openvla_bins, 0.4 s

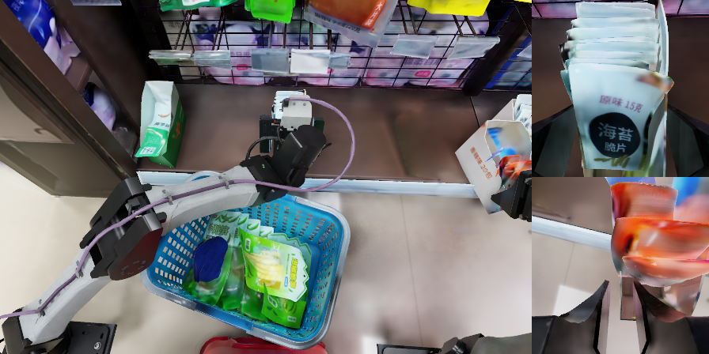R 523 42 687, -18 -36 91, 98 -16 13, 24. L 58 -112 763, 6 -73 68, 100 5 -3, 85. Camera 710, -3 -46 -89

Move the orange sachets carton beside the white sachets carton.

129 128 128 128 128 128 69 128 128 128 128 128 128 250
